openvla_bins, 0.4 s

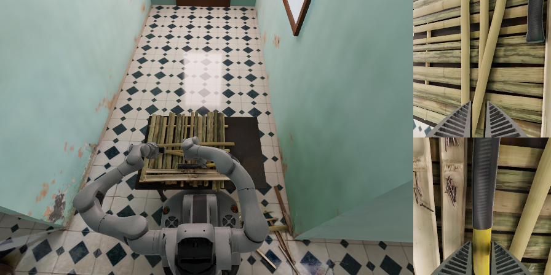R -6 191 1501, 26 47 84, -5 -87 50, 24. L -320 89 1440, 8 7 99, 2 100 -7, 18. Camera 1408, 0 -55 -83

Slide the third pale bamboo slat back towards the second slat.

128 123 121 128 128 128 9 128 128 128 128 128 128 46
